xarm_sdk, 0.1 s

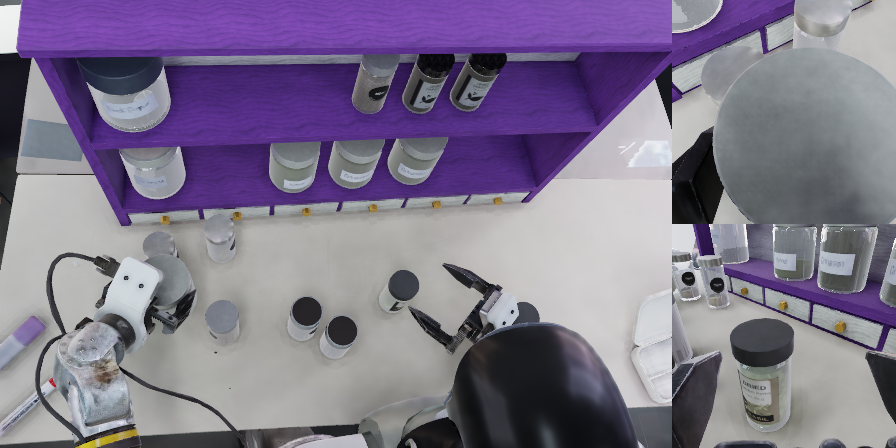R 227 -71 86, 72 69 -12, 69 -72 1, 80. L 264 297 93, 69 -44 -58, -54 -84 1, 70. Camera 13 201 859, 38 -17 -91, -12 -98 13
right.set_servo_cartesian([226.9, -70.5, 86.2, 173.2, -83.1, 50.7])
right.set_gripper_position(842)
left.set_servo_cartesian([263.9, 297.4, 92.7, 179.5, -54.6, -32.0])
left.set_gripper_position(736)

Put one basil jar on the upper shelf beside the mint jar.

right.set_servo_cartesian([215.0, -69.4, 70.5, 181.2, -82.0, 44.2])
right.set_gripper_position(850)
left.set_servo_cartesian([264.0, 297.4, 92.7, 179.6, -54.7, -32.1])
left.set_gripper_position(677)
